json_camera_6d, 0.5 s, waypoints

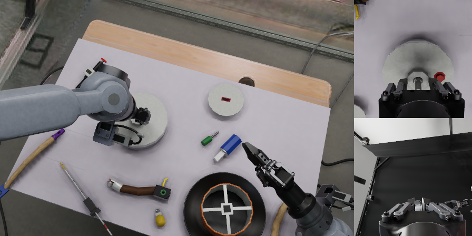R 155 63 816, -68 -73 -7, -27 16 95, 16. L -105 -2 997, 11 13 99, -94 -30 14, 44. Camera 983, 0 -39 -92
{"right": {"position": [0.155, 0.063, 0.816], "rotation": [0.682, -0.662, 0.310, -0.273, 0.163, 0.948], "gripper": 0.016}, "left": {"position": [-0.105, -0.002, 0.997], "rotation": [-0.319, 0.944, -0.090, -0.942, -0.305, 0.141], "gripper": 0.044}}

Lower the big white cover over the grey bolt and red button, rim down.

{"right": {"position": [0.155, 0.063, 0.816], "rotation": [0.683, -0.662, 0.309, -0.271, 0.163, 0.949], "gripper": 0.017}, "left": {"position": [-0.105, 0.002, 1.010], "rotation": [-0.319, 0.944, -0.090, -0.942, -0.305, 0.141], "gripper": 0.000}}
